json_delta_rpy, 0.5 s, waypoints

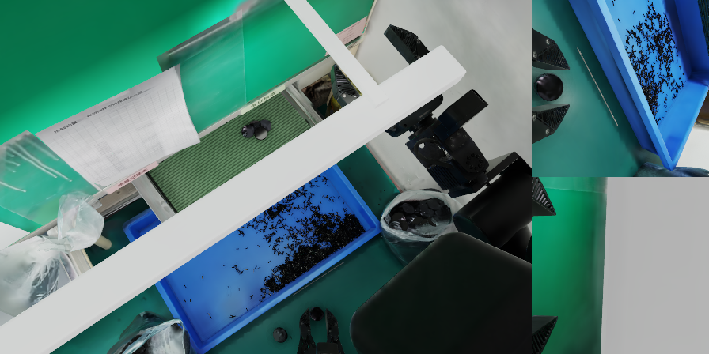R 438 -223 610, 99 6 14, 5 -100 5, 103. L 113 6 34, 64 -47 -62, -59 -81 0, 41. Camera 172 120 1214, 25 -17 -95, -56 -83 0

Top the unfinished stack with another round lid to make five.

{"right": {"position": {"x": -0.8, "y": 0.0, "z": 0.7}, "rotation": {"roll": 0.0, "pitch": -0.2, "yaw": 0.0}}, "left": {"position": {"x": 15.2, "y": -2.6, "z": 69.1}, "rotation": {"roll": 0.0, "pitch": -0.3, "yaw": -0.1}, "grip": 0.40}}
